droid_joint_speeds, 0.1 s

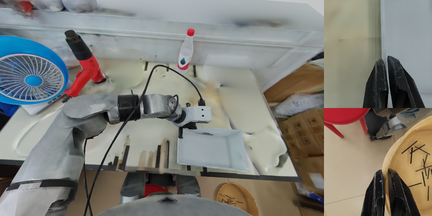R joints 56 -16 -34 17 -55 -63 33, -93 -247 -43, 22 29 -93, 95 -29 13, 4. L joints -84 21 -86 8 -61 32 -23, 231 -133 74, -11 -67 -74, -99 14 2, 2. Camera 101 12 473, 47 -5 -88, -3 -100 4

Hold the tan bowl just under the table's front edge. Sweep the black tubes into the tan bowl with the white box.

[-0.02, -0.01, 0.00, 0.01, 0.00, 0.01, 0.01, 0.98, -0.02, 0.01, 0.00, 0.06, 0.01, 0.02, -0.02, 0.58]
